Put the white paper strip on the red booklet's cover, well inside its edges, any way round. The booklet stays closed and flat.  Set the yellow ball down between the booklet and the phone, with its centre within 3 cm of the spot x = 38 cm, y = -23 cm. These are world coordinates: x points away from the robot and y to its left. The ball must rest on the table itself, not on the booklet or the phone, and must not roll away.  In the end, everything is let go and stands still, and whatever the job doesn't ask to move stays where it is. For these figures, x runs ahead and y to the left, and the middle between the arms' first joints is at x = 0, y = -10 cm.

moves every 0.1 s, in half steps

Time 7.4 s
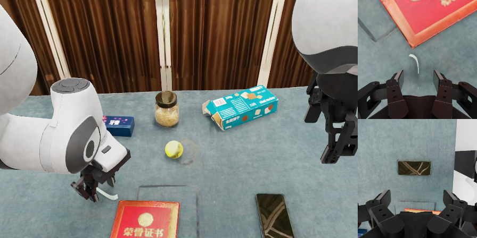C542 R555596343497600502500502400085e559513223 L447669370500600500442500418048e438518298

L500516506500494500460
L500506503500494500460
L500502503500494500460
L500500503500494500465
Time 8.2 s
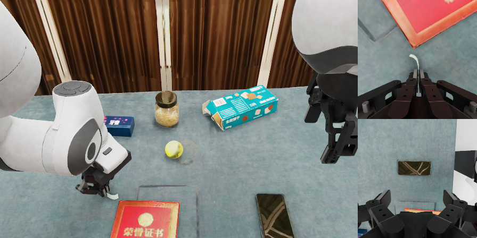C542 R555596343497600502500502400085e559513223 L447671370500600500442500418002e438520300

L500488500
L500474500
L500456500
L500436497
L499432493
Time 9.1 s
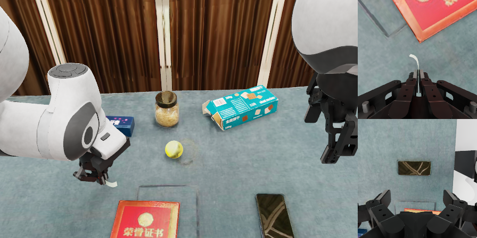C542 R555596343497600502500502400085e559513223 L447662373500600502442502418002e437516294

L498482476494496500498
L498486476494496500498
L498486476494496500498
L498486479496496499498
L498486479496496499498
L498486479496496499498
L498486479496496499498
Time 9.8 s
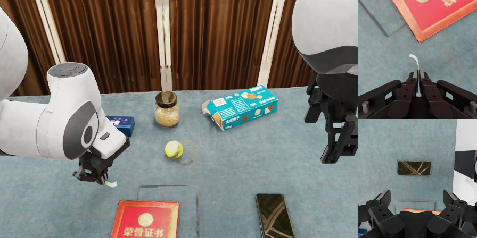C542 R555596343497600502500502400085e559513223 L447661373500600501442501418002e437515293

L498486479496496499498
L498486482497496500498
L500490486
L500494492
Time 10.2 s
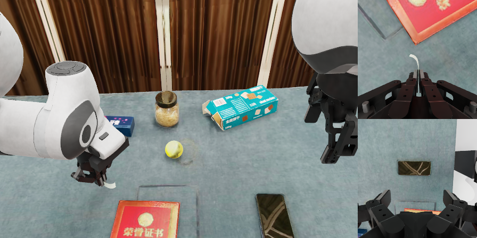C542 R555596343497600502500502400085e559513223 L447660371500600500443500418002e437514291

L500498494
hold
hold
hold
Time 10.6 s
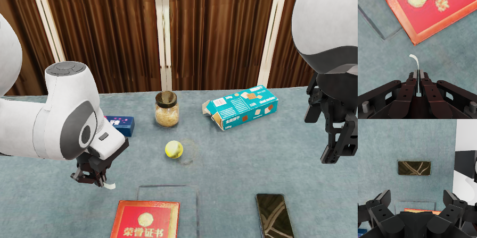C542 R555596343497600502500502400085e559513223 L447660370500600500443500418002e437514291

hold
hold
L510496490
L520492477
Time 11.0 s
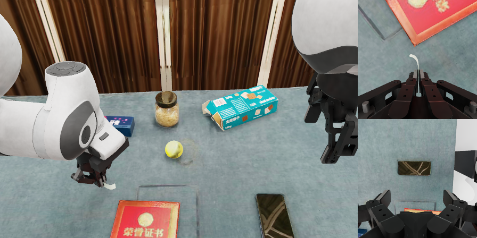C542 R555596343497600502500502400085e559513223 L447660370500600500444500417002e437514290

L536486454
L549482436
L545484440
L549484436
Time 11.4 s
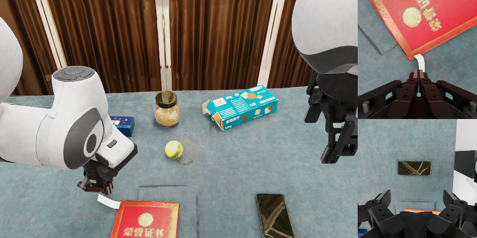C542 R555596343497600502500502400085e559513223 L453658362500600499444499417001e438512285

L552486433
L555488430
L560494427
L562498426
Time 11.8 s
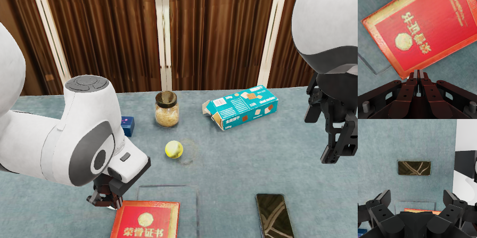C542 R555596343497600502500502400085e559513223 L460657353499600497444498417001e439509279

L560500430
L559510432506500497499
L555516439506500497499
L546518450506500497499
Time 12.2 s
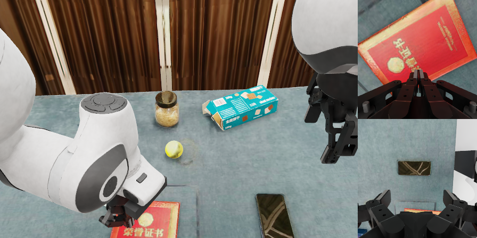C542 R555596343497600502500502400085e559513223 L469658341499600497444497417001e441508274

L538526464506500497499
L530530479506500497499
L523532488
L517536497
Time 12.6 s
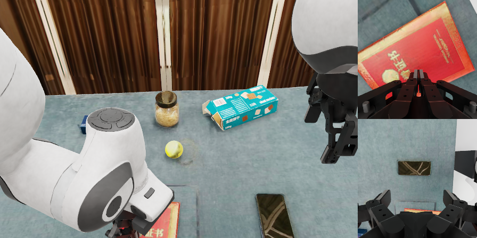C542 R555596343497600502500502400085e559513223 L471661336499600498445498417001e442508275

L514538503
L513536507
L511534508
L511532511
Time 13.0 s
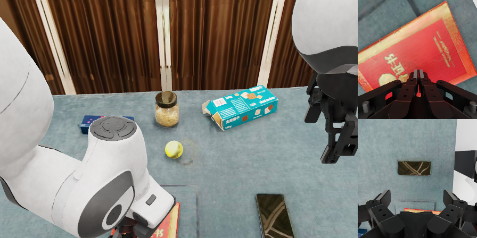C542 R555596343497600502500502400085e559513223 L472664335499600498445498417001e443509278

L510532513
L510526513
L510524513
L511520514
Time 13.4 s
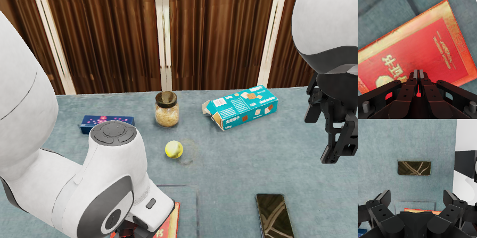C542 R555596343497600502500502400085e559513223 L472667334499600498445498417001e443510280

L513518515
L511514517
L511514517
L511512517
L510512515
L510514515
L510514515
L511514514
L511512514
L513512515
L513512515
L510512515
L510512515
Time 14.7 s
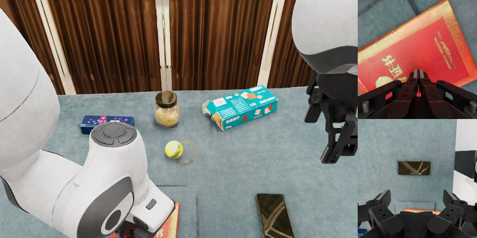C542 R555596343497600502500502400085e559513223 L472667334499600498445498417001e444510281

L507498518504502499514
L504482521504502499509
L490456535504502499517
L476432547503502500509
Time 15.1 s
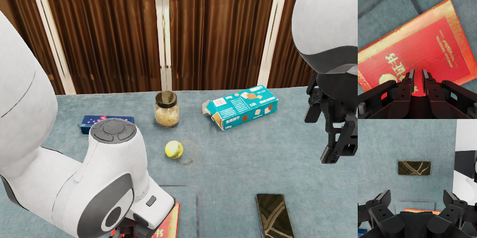C542 R555596343497600502500502400085e559513223 L471665336499600499445499416017e443510279

L458428563501502499518
L447432571501504499511
L447450566501504499509
L448472561500506497511
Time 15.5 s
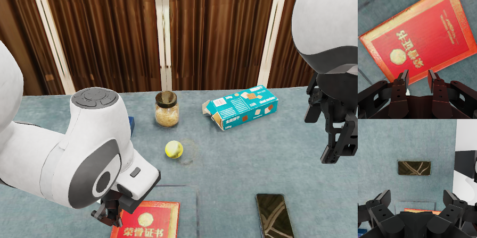C542 R555596343497600502500502400085e559513223 L465656344499600500446499416032e439507273

L457490556500506497510
L464500551499506499508
L475504540
L481512537
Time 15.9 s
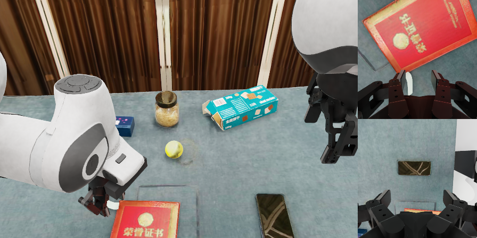C542 R555596343497600502500502400085e559513223 L458653350499600501446500416042e438507273

L485518535499506499500
L483522534499506499500
L483522534499506499500
L485522533
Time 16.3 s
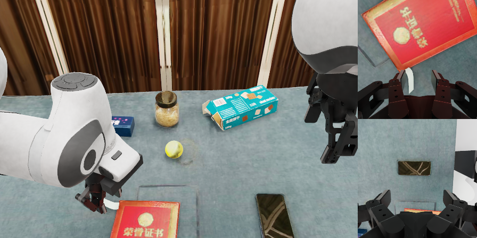C542 R555596343497600502500502400085e559513223 L456654352499600500446500416042e438508275

L489524531
L490526530
L492526528
L493522527
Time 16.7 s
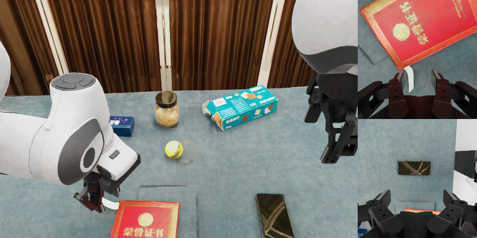C542 R555596343497600502500502400085e559513223 L455656354499600499446499416042e438509278

L495520526
L496516524501506499500
L497514523501506499500
L497512523503506500500
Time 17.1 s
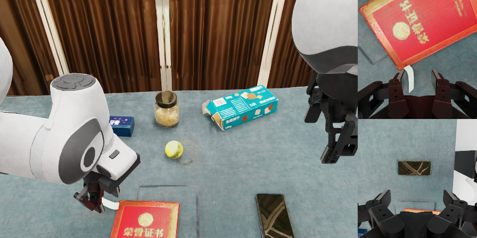C542 R555596343497600502500502400085e559513223 L454656354499600499446498416042e438509279

L497512523503506500500
L499512521503506500500
L497512520503506500500
L497512520503506500500
L497512520503506500500
L497512520503506500500
L497512520503506500500
L499512518
L500510514
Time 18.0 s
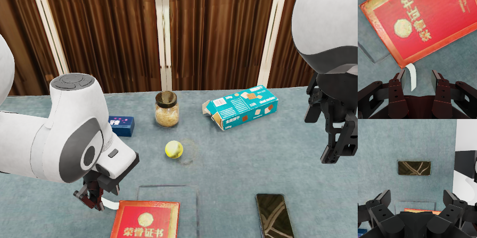C542 R555596343497600502500502400085e559513223 L454657356500600499445499417042e438510281

L503508508
L504504504
hold
L501496499
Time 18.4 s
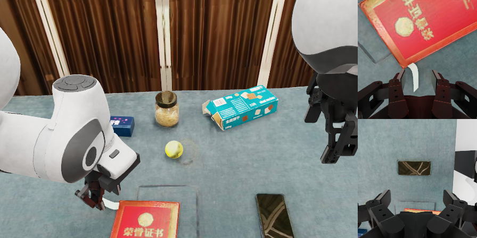C542 R555596343497600502500502400085e559513223 L454659357500600499444499417042e438511283

L500494497
L500494497
L500494497
L500494497
L500494497
L500494497
L500494497
L486496506501500499508
L472496514501502499508
L458510523500502500505
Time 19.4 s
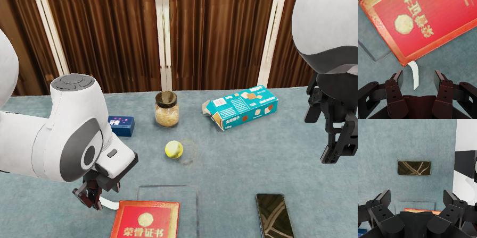C542 R555596343497600502500502400085e559513223 L452658358499600500443500418050e438511283

L454522527499504499500
L463526523
L478540517
L490548513
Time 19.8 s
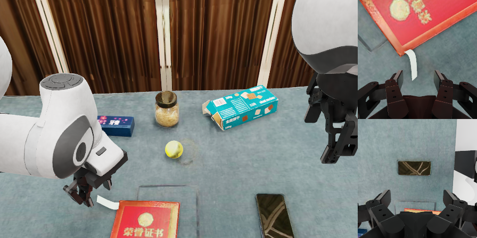C542 R555596343497600502500502400085e559513223 L447660361499600500442500419050e437512286

L499544510
L500542508
L499538507
L499532507
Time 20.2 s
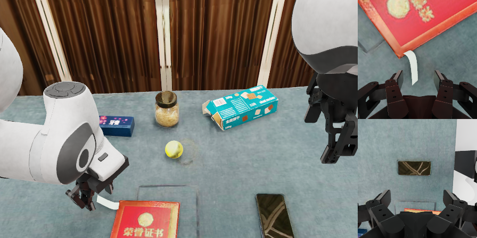C542 R555596343497600502500502400085e559513223 L447665361499600500441499419050e437514290

L499530504
L497528503
L497526503
L497524503
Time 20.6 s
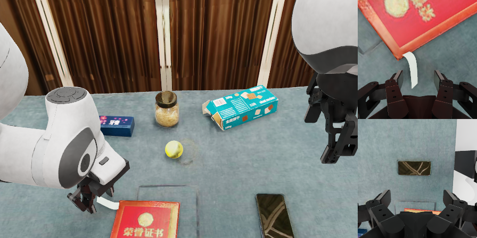C542 R555596343497600502500502400085e559513223 L447668361500600500441499419050e437515293

L497522503
L497520503
L496518504
L497514506
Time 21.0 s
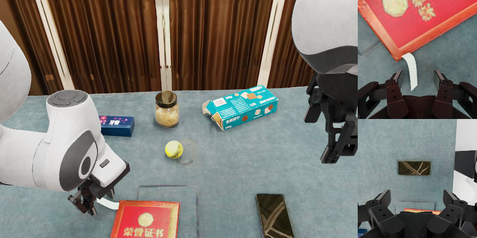C542 R555596343497600502500502400085e559513223 L447669361500600500441499419050e438516294

L497512506
L497512506
L496510504
L497510503
L497510503
L497510503
L497510503
L497510503
L497510503
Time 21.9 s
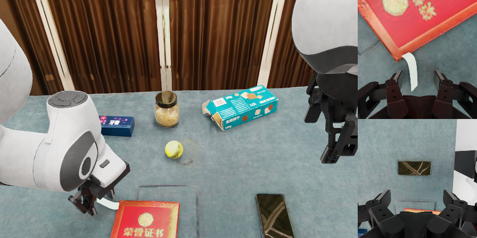C542 R555596343497600502500502400085e559513223 L447670361500600500442499419050e438516295

L497508503
L500504503
hold
L504498501
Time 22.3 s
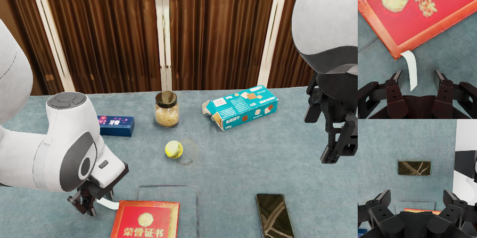C542 R555596343497600502500502400085e559513223 L446671361500600499442499419050e437517296

L506498500
L504496499
L503498497
L501498499
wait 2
L503498497
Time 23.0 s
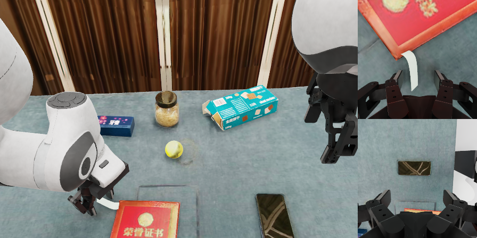C542 R555596343497600502500502400085e559513223 L446671362500600499442499419050e437517296

L503498497500502500479
L503498497500502500479
L501496499500502500471
L501496499500500500480
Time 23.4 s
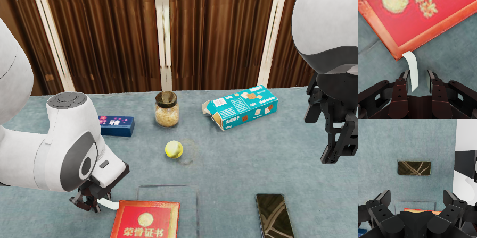C542 R555596343497600502500502400085e559513223 L447671362500600499441499419023e437517296

L501496499500500500479
L501496499500500500488
L501496499500500500483
L501496499500500500491
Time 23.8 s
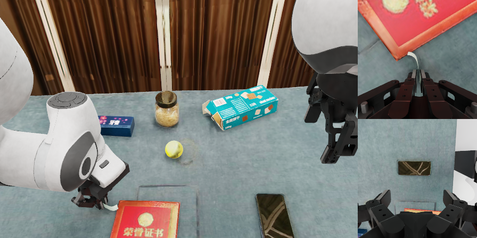C542 R555596343497600502500502400085e559513223 L447671362500600499441500419006e437517296

L500496497500500500494
L500496497
L499496499
L496494499
L496484499
L496474499
L496462499
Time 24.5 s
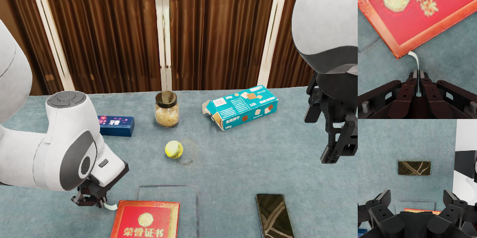C542 R555596343497600502500502400085e559513223 L446670362500600500441500419002e437517295

L497450494
L497452492
L498456487
L498468484
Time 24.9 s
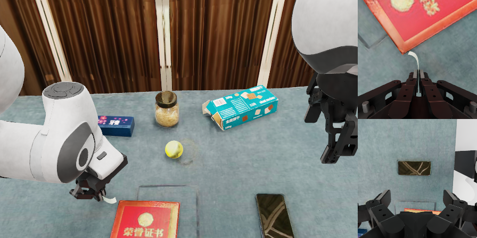C542 R555596343497600502500502400085e559513223 L446666364500600501441501419002e437515292

L498478482
L498484479
L498488479
L498490482
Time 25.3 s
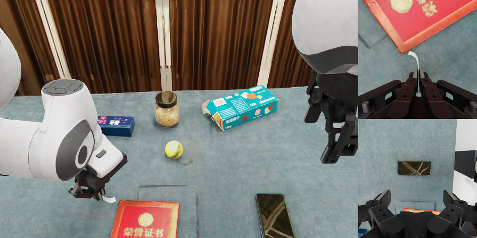C542 R555596343497600502500502400085e559513223 L446664363500600501441500419002e436514291

L498490484
L498492487
L498492487
L500492489
L500492489
L500492489
L500492489
L500492489
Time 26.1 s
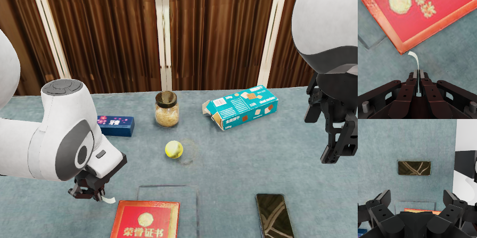C542 R555596343497600502500502400085e559513223 L446664363500600500441500419002e436514290

L500492489
L500492492
L500496494
hold
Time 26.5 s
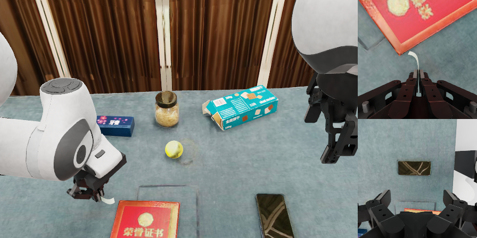C542 R555596343497600502500502400085e559513223 L446663362500600500441500419002e436513289

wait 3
L511498491
L521496484
L541492470
L555488458
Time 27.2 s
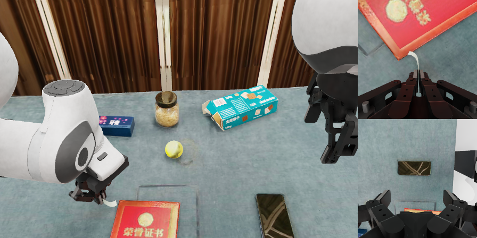C542 R555596343497600502500502400085e559513223 L448663359500600499440499420002e437513288

L572488447
L581488440
L565490454503494500498
L565492454503494500498
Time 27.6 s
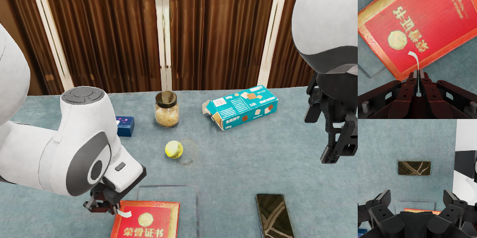C542 R555596343497600502500502400085e559513223 L458662351500600498439498421002e439511283

L565496454503494500498
L553498463504494499498
L555502464504494499498
L551506468506494500498
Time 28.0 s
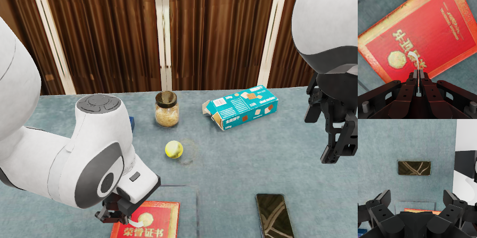C542 R555596343497600502500502400085e559513223 L466662345500600497439498421002e441510280

L548508471506494500498
L542514477506494500498
L535518484507496499498
L527520490507496499498
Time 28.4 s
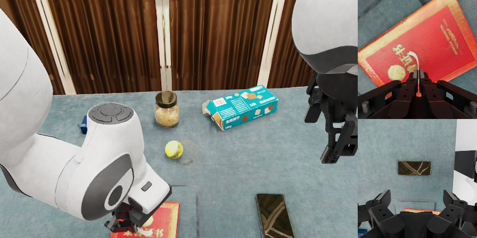C542 R555596343497600502500502400085e559513223 L471663341500600498440498420002e442510280

L520524497504496499498
L516528501
L514530506
L514530508
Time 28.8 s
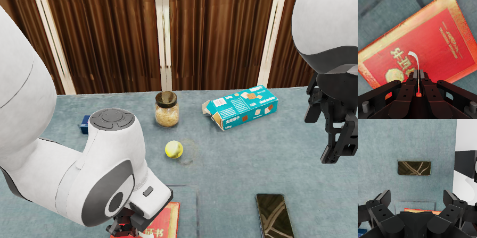C542 R555596343497600502500502400085e559513223 L471665340500600498440498420002e443510281

L514530508
L513526510
L511524511506496500498
L513520513506496500498
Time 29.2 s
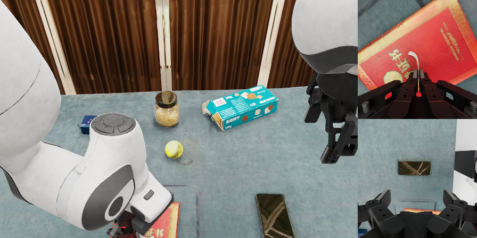C542 R555596343497600502500502400085e559513223 L471667339500600498440498420002e443511283

L511516514
L511514511
L511514511
L511514511
L511514511
L511514511
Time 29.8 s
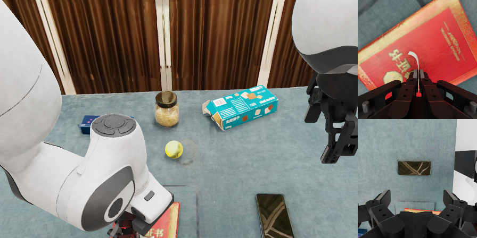C542 R555596343497600502500502400085e559513223 L471667339500600498440498420002e444511283

L510512513
L510512510
L509510508
L506506508
